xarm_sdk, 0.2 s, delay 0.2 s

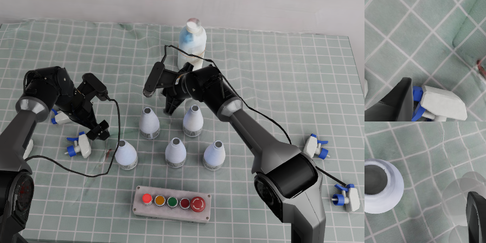R 449 34 131, 39 41 -83, 89 -39 23, 9. L 360 219 105, 5 -21 -98, -73 -68 11, 96. Camera -2 3 861, 44 -2 -90, 2 -100 3
right.set_servo_cartesian([449.3, 33.6, 131.3, 164.7, -31.0, 74.4])
right.set_gripper_position(74)
left.set_servo_cartesian([359.9, 219.0, 105.5, 173.5, -10.6, -45.8])
left.set_gripper_position(819)

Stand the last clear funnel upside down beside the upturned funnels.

right.set_servo_cartesian([462.8, 33.3, 82.6, 180.0, -25.4, 62.2])
right.set_gripper_position(4)
left.set_servo_cartesian([342.9, 251.8, 79.4, 178.6, -3.2, -58.0])
left.set_gripper_position(826)
